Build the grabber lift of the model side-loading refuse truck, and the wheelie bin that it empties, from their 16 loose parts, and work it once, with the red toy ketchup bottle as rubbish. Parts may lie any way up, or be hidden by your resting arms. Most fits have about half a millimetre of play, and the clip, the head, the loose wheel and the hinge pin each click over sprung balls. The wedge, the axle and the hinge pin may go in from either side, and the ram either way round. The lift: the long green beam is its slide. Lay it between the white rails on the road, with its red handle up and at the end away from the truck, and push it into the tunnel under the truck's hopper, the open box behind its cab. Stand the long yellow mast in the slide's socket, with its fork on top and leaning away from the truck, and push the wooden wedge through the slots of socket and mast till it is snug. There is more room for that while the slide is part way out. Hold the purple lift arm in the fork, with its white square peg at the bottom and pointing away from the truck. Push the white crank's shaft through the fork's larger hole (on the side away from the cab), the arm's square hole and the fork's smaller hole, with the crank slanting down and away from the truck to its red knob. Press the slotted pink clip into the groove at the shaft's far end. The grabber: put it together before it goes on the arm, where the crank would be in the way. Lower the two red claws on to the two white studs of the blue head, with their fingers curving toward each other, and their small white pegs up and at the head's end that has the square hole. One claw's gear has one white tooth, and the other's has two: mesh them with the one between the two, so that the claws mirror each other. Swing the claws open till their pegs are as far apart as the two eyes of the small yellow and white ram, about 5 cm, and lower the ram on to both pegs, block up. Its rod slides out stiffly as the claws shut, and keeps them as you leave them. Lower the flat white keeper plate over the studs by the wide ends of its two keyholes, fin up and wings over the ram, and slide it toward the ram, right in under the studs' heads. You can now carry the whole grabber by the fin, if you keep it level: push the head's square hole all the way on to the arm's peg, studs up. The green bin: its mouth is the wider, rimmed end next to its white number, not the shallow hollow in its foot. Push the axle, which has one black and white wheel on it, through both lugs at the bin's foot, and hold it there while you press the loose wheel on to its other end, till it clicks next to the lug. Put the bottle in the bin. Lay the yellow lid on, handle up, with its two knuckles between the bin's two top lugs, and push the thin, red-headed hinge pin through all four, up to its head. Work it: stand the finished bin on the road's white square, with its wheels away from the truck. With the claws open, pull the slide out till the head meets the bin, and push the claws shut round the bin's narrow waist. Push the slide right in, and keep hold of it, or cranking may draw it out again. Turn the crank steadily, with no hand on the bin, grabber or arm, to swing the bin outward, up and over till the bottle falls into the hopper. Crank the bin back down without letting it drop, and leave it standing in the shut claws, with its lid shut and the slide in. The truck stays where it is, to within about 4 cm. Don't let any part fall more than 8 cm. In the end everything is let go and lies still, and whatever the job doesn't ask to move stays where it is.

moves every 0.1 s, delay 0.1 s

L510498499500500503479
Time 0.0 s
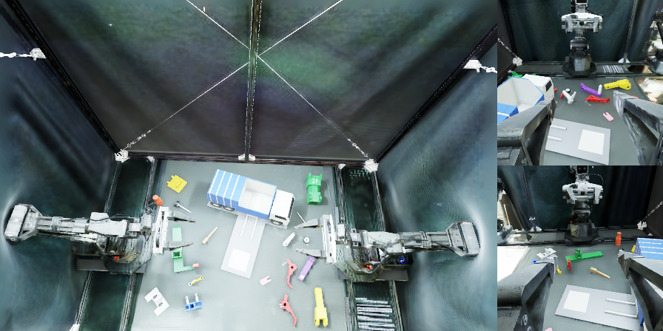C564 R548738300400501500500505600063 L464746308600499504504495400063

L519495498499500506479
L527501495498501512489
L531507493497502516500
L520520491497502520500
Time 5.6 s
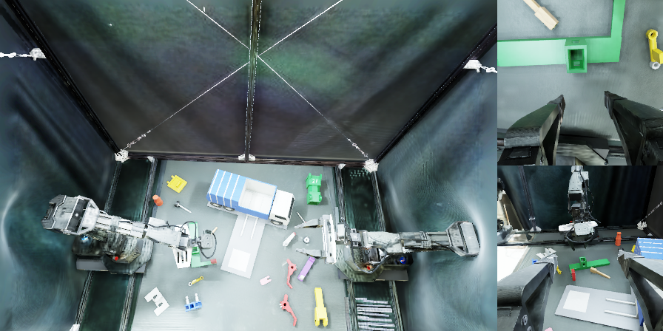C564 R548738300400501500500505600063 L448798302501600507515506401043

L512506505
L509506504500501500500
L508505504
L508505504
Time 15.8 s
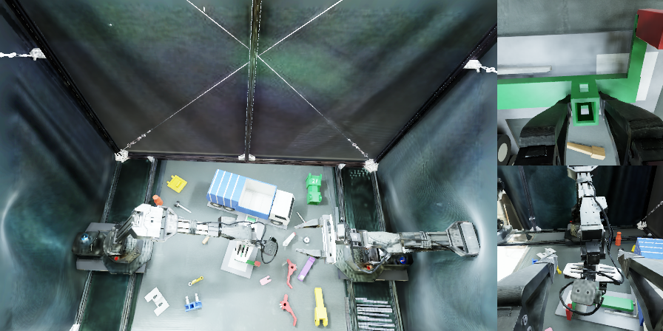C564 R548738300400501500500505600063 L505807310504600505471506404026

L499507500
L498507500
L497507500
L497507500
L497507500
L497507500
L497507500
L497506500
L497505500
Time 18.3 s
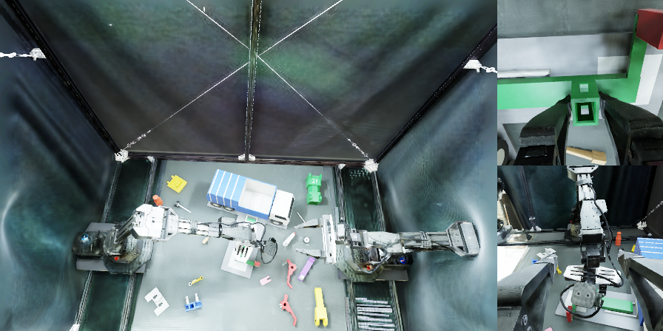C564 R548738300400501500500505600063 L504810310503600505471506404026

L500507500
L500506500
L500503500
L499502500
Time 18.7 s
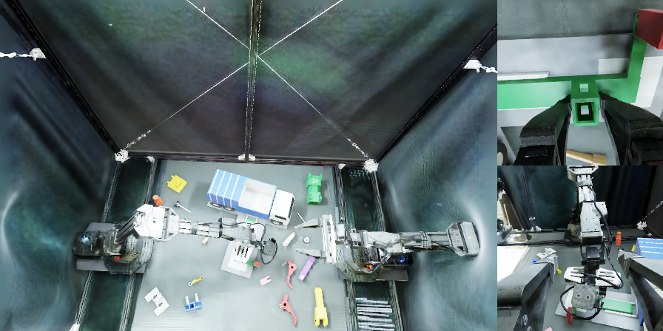C564 R548738300400501500500505600063 L504811310503600505471506404026

L499502500
L499502500
L499502500
L499502500
L499502500
L499502500
L499502500
L499502500
L499502500
L499502500
L500502503
L501501507499501501490
L502500512
L504500516
L505500519
L506500520
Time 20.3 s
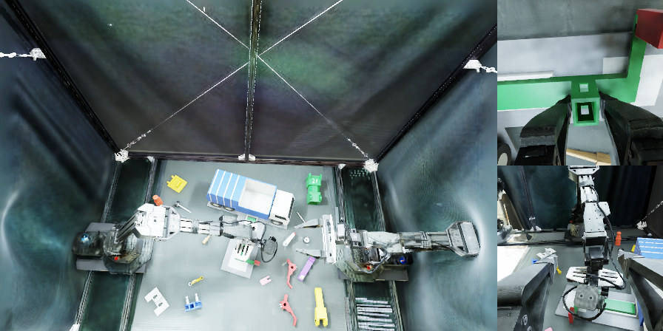C564 R548738300400501500500505600063 L505811313503600504470505405026

L505500519
L504500514
L504500513
L504500513
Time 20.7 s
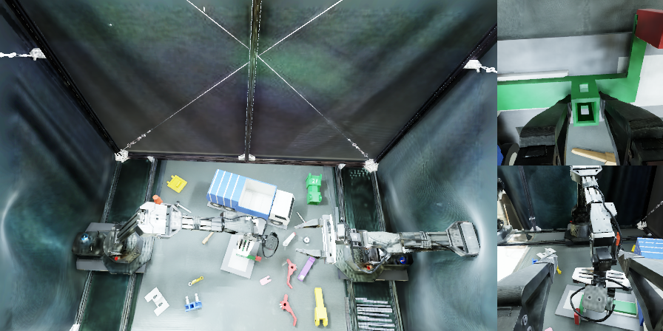C564 R548738300400501500500505600063 L506811316503600504470505405026

L504499515
L504500516
L504500514
L503499511
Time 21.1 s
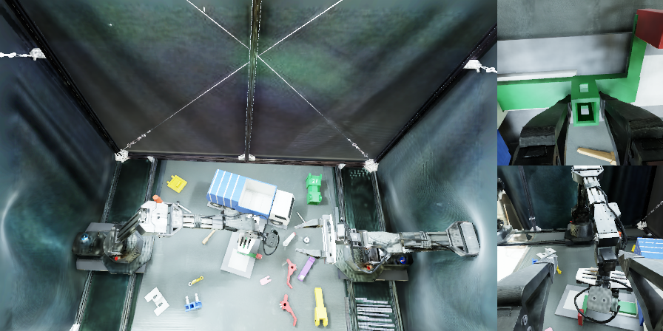C564 R548738300400501500500505600063 L507811319503600504470505405026

L502500509
L502500508
L502500508
L502500508
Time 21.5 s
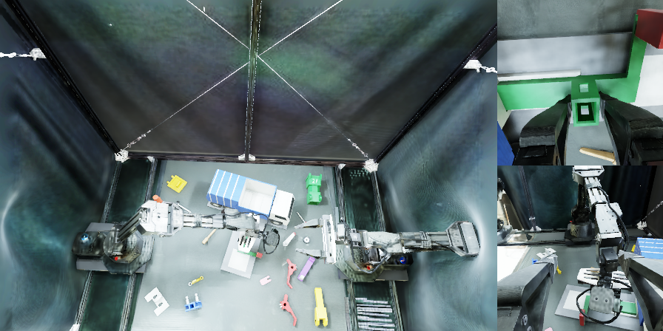C564 R548738300400501500500505600063 L507811319503600504470505405026

L502499505
L501500503
hold
hold
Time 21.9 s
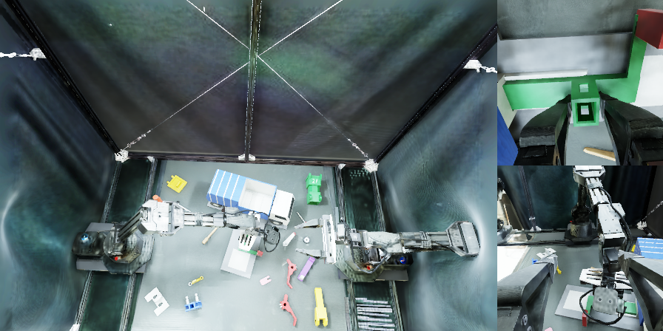C564 R548738300400501500500505600063 L507811321503600504470505405026

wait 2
R500500500500500500491 L500500499500500500514
R500500500500500500491 L500500499500500500510
R500500500500500500494 L500500499500500500508
L501498497
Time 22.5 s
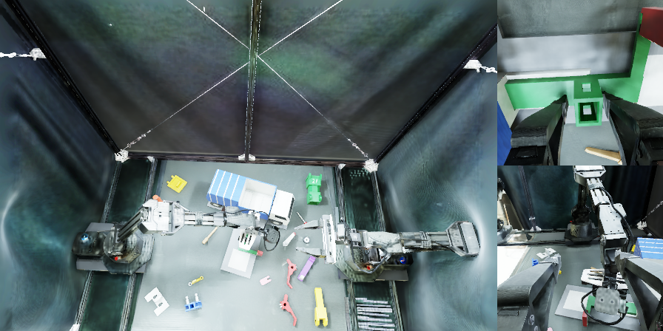C564 R548738300400501500500505600055 L507812322502600504471505404036

L501498495
L501498495
L501498496
R494498494498498498500 L501491497
R487497489497496496500 L501484498
R484495481492493493500 L501473499
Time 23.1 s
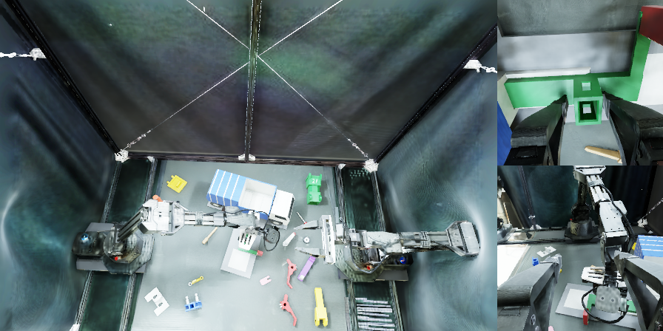C564 R546739300400504499499507600054 L507811321501600504471504404036

R484495475487492491500 L502462500
R489496476486493491500 L494457497500499497500
R493499478487494491500 L484457494500498496500
R495498480488495492500 L477459491500497496500
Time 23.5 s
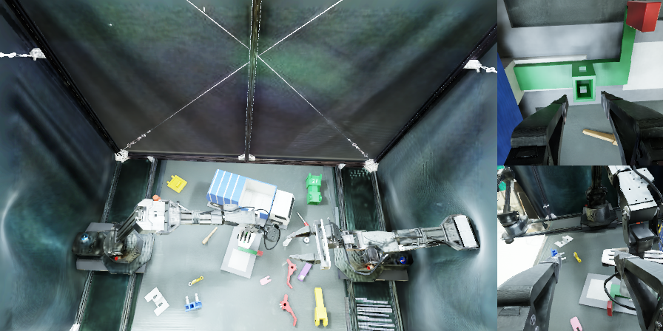C564 R542740293402516490494523597054 L505800321502600505471505404036

R497497487493497495500 L482474492500497497500
R498498487493497495500 L477481490500497498500
R498498485492497494500 L469483489499496498500
R498499482490497492500 L463480487499496497500
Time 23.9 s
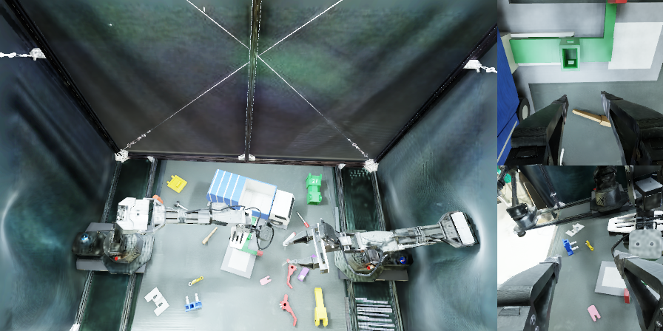C564 R540742289404524485494534594054 L497792318504600505475506403036

R499497485493497495500 L473486490500497497500
R500498486494498495500 L472489489500497497500
R500500485494498493500 L467490488499497498500
R500501482493498491500 L461487487499496497500
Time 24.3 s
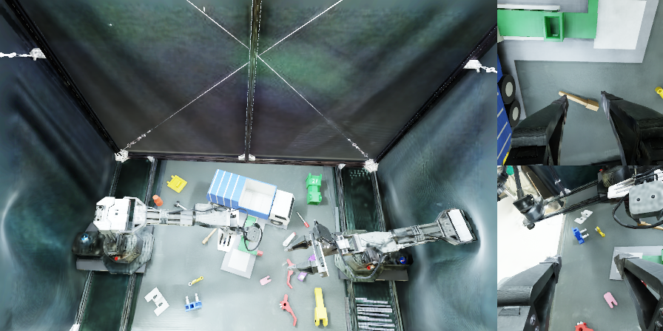C564 R540744285407532481497545589054 L486787314508600505479506402036

R501499486495498495500 L471491491500497498500
R501499486496498495500 L471493489500497498500
R502500486495499493500 L466494488500496499500
R502502483494498491500 L461492487499496498500
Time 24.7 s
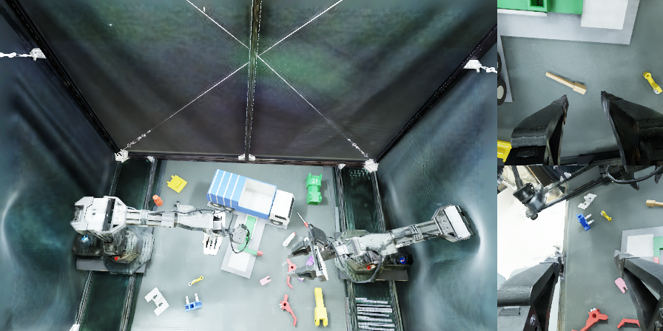C564 R540747281411540478502552585054 L475783310511599505484506402036

R501499487496498494500 L471496490500497498500
R502499487495499494500 L470497491
R502500485494500492500 L465497489500497499500
R503501482494500490500 L460496487499497499500
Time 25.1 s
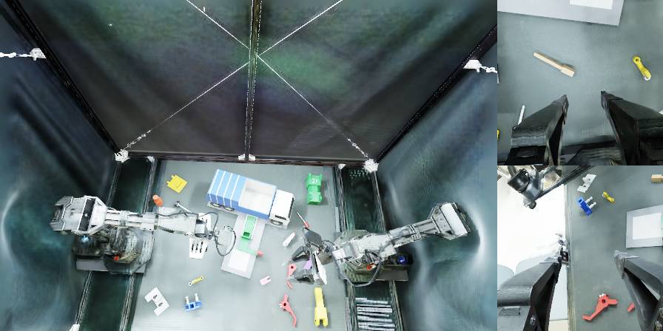C564 R541750277416549475509558581054 L464779307514599505488507401036

R502499486496499494500 L470499491
R504502484495500491500 L483503496
R505505480493502487500 L492506499
R507509476493503483500 L495507499
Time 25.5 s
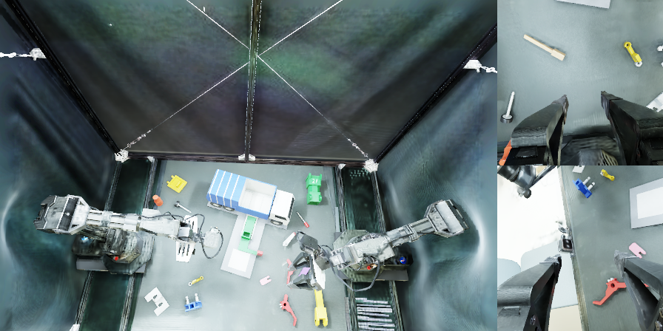C564 R542754272424559473521562576054 L458778305516599504489506401036

R508510475494503482500 L496506499
R508510476496504482500 L496506499
R509511476497505482500 L498505500
R509512476499507482500 L499504500
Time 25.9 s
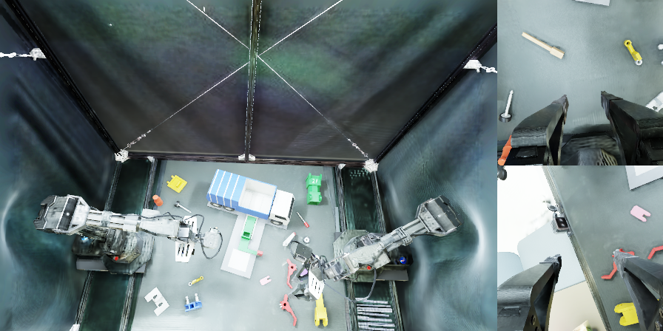C564 R544761264439575474542558569054 L457778304515599504489506401036

R509512477500508482500 L499503500
R510512478502508483500 L500503500
R510511479503509484500
R511511479505510484500
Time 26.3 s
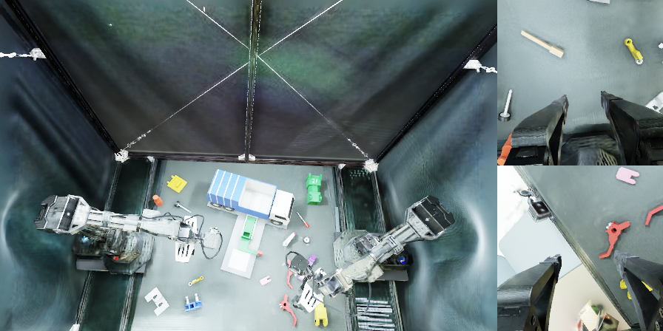C564 R547769257457588482564544562054 L457779304514599504489506401036

R512512480506510485500
R512512480508511486500
R512512481509512488500
R513512482511512489500
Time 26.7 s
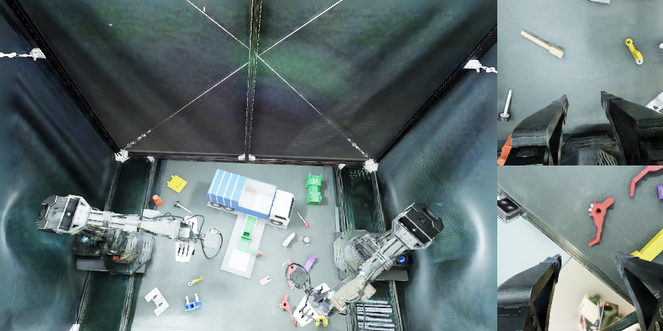C564 R551776251474597496581524553054 L457779304514599504489506401036

R513512483512512490500
R513511484513512492500
R514511484514513494500
R514510486515513496500
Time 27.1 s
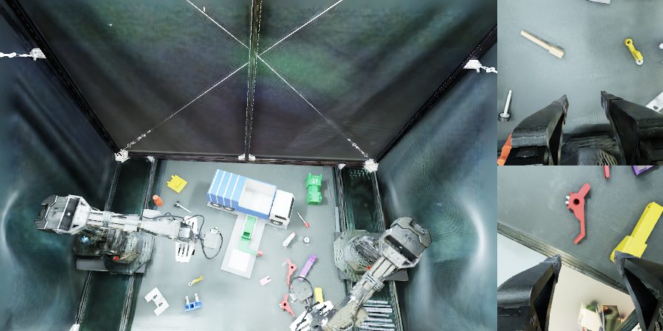C564 R557785245490598519593502538054 L457779304514599504489506401036

R514510487515512497500
R514509488516512498500
R514509489517512499500
R515509490518511501500
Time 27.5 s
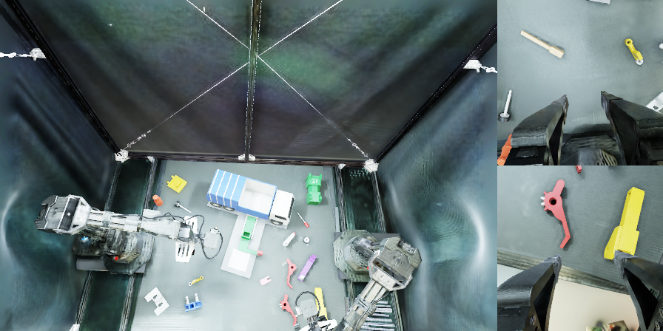C564 R561791241498592538597492523054 L457779304514599504489506401036

R515508491518511503500
R516507493518510504500
R515506493518509505500
R515506496518508506500
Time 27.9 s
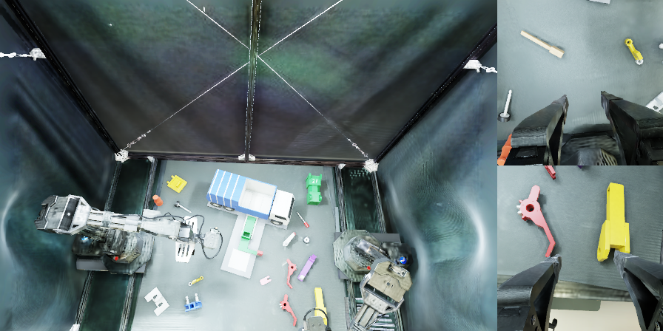C564 R566797239503580559599491507054 L457779304514599504489506401036

R516505497519508507500
R516503499519507508500
R515502500519506509500
R510497499511503507500
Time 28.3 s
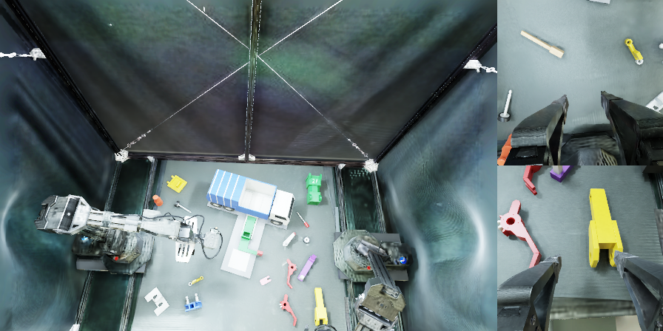C564 R572802239505563577600499495054 L457779304514599504489506401036

R508495501507500504500
R508494502505499502500
R508495503505499501500
R509495503505498501500
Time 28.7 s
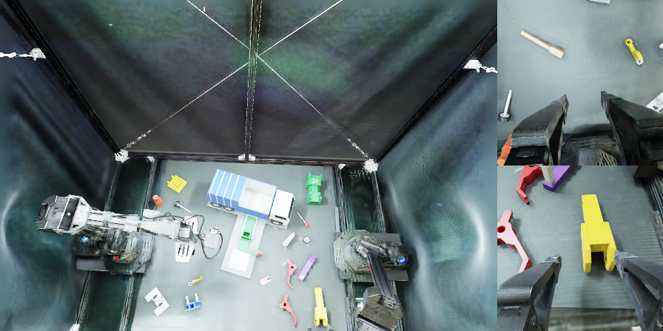C564 R575804240504556583600501494054 L457779304514599504489506401036

R508494503505498501500
R508494503504498501500
R508494504504499502500
R508494505505499501500
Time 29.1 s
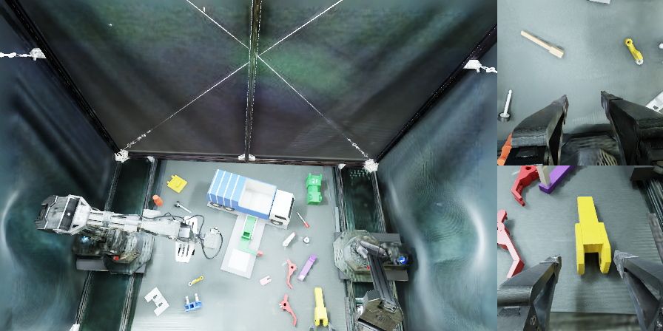C564 R577806240503552585600501495054 L457779304514599504489506401036

R507492504503499501500
R504491502
R503490501
R502490501
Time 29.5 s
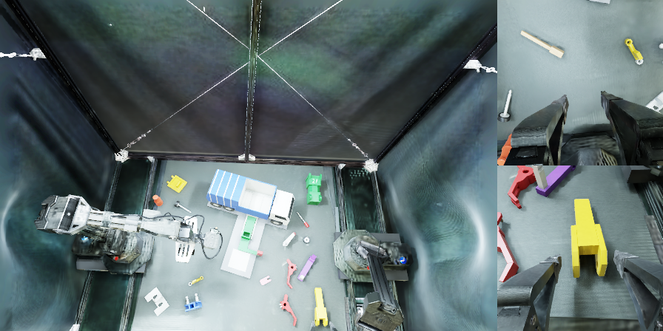C564 R578806241503550587600501495054 L457779304514599504489506401036

R502490501
R502490501
R501490499
R501491499
R500494499
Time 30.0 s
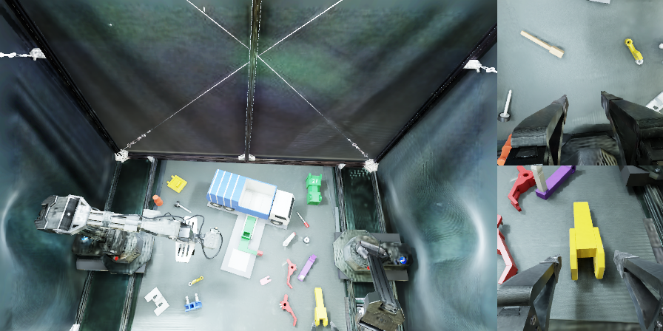C564 R578805241502549587600502496054 L457779304514599504489506401036

R500496500
R500498500
R500499499
R500500500
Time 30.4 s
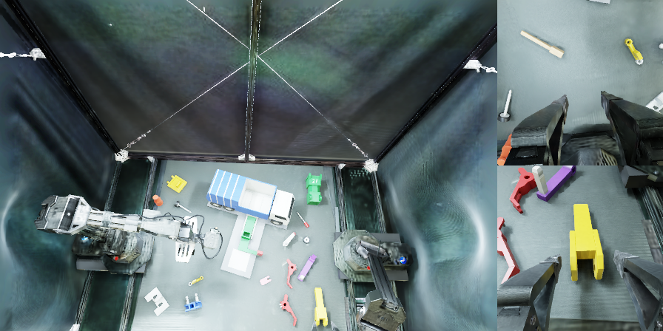C564 R578804241502550587600502496054 L457779304514599504489506401036

hold
R500503501501499500500
R500505502502498501500
R500509508
R500512513
R501512515
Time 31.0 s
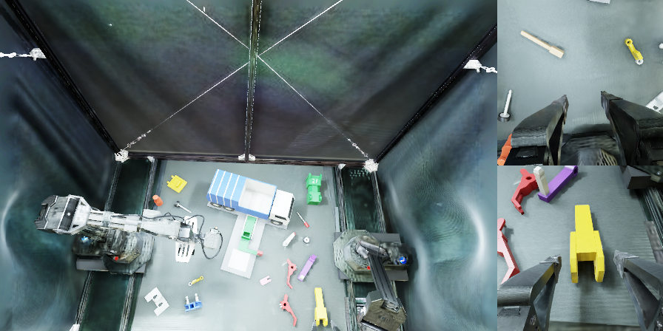C564 R579805243500548587600503498054 L457779304514599504489506401036

R500507510
R499505509
R498505509
R498505509
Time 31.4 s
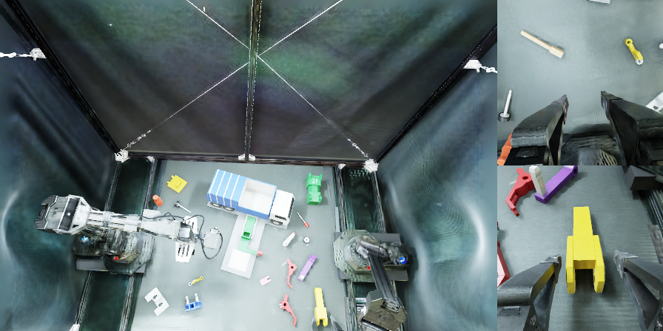C564 R579808246499548588600503499054 L457779304514599504489506401036

R497505509
R498505509
R498505509
R498504507
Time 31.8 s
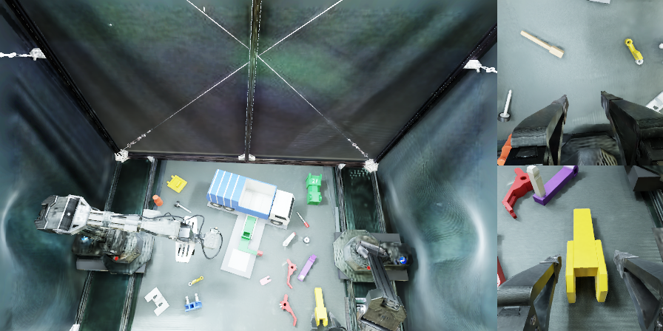C564 R579809249499548588600503499054 L457779304514599504489506401036

R498503504
R498501503
R499501502
R499501502
R499501502
R499501502
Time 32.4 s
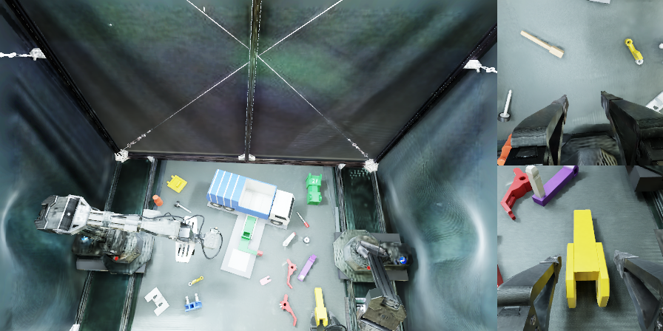C564 R579809249499548588600503499054 L457779304514599504489506401036

hold
hold
R500501500500500499460
R500500500500500500460
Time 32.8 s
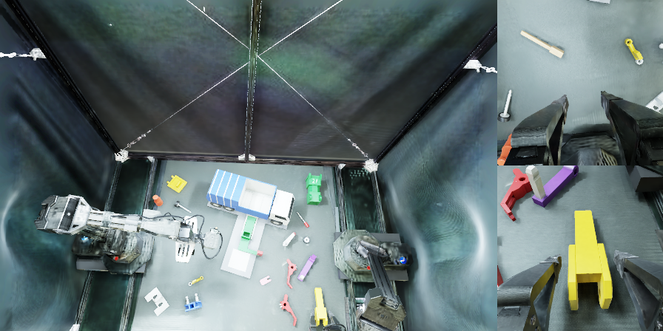C564 R579809250500548588600503498039 L457779304514599504489506401036

R500500500500500500461
R500500500500500500463
R500500500500500500463
R500500500500500500463
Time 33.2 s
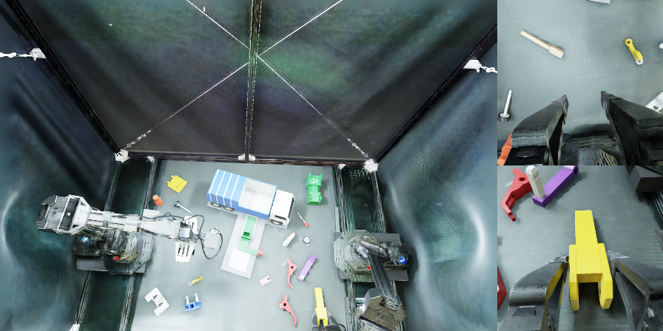C564 R579809250500548588600503498038 L457779304514599504489506401036

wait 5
R500495500
R500490500
R500481500
R500474500
R495460506495500500490
R489449511490501501490
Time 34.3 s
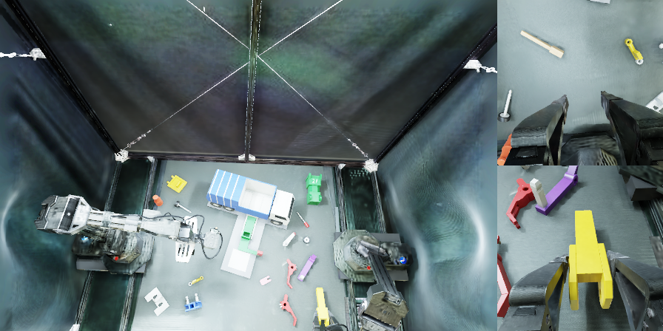C564 R579801250500550587600503498038 L457779304514599504489506401036

R480447520485503502490
R472451527482504503490
R466458532480504504490
R463463535480503504490
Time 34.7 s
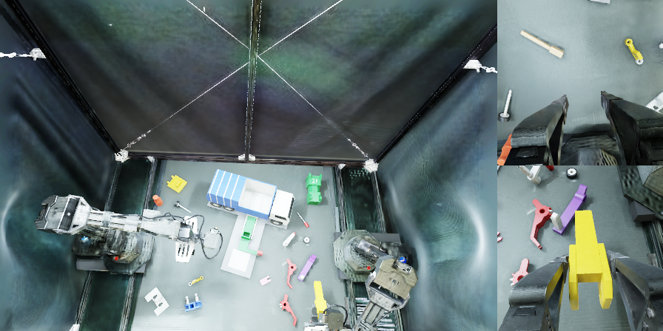C564 R570784259502567574600505492038 L457779304514599504489506401036

R466472533483502503490
R470479529485502503490
R472483526486502503490
R481490516492501502490
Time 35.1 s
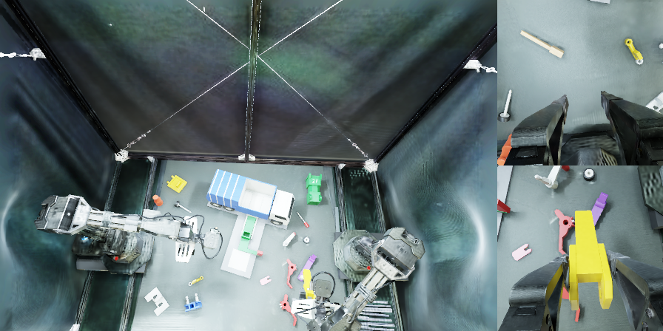C564 R560775270502582558599506488038 L457779304514599504489506401036

R480491516492501502490
R477491519490500501490
R471488525487502502490
R478491517491502502490
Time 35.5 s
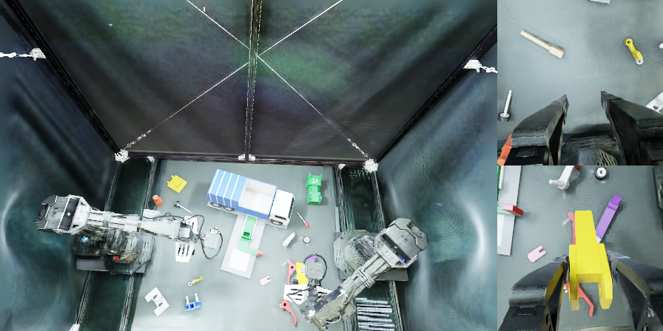C564 R553772278503588548599505485038 L457779304514599504489506401036

R477491515491502503490
R473490515488500503490
R466488523486502503490
R475491517491502503490
